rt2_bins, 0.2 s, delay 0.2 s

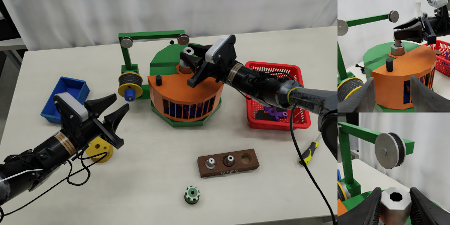R 473 -39 217, 64 76 -12, 76 -65 2, 28. L 306 133 229, 75 -65 -15, -65 -76 1, 34. Camera -6 8 716, 51 1 -86, -1 -100 -2

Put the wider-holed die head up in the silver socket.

0 128 128 125 128 130 129 211 128 128 128 128 128 128 165
